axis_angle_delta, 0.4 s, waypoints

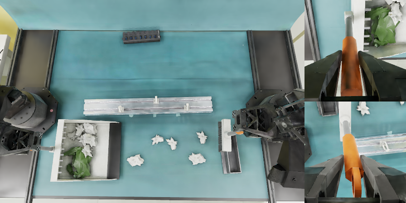R -90 -251 289, 1 9 -100, 6 99 9, 19. L -134 340 220, -2 -4 -100, 2 -100 4, 18. Camera -167 -14 786, 27 1 -96, 1 -100 -1

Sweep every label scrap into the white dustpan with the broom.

right rotation: 0.91 0.42 0.04 0.1; gripper: 0.0
left position: 0.1 -0.7 -1.8; rotation: 0.92 -0.36 0.15 3.4; gripper: 0.0
